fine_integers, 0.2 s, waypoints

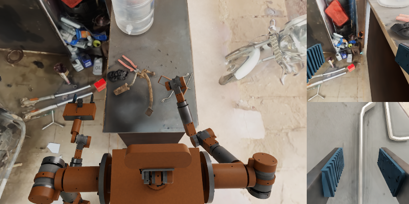R 542 -148 50, 42 -25 -87, -51 -86 0, 41. L 460 401 79, 92 2 -39, 0 -100 -3, 88. Camera -9 14 1246, 34 -2 -94, -2 -100 1
54176,-14759,4968,28091,-7652,7389,4139,45999,40059,7899,-25895,238,-17243,8800

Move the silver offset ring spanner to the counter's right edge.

54220,-14760,4922,28070,-7668,7392,3999,45848,40027,7721,-25901,238,-17221,8800
